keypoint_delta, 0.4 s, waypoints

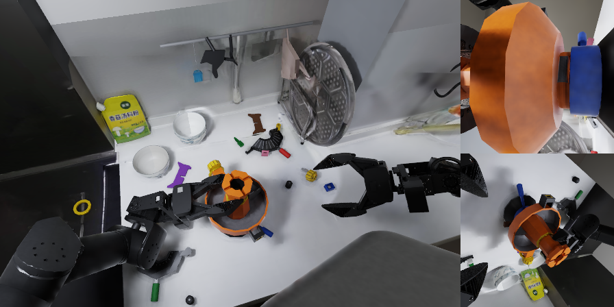R 211 575 288, -85 51 14, -26 -63 73, 92. L 20 580 282, 97 -20 13, -13 0 99, 46. Camera 766, 0 83 56, 100 0 0

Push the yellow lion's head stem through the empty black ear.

R500500500500500500500500500 L500508499507500455495500546
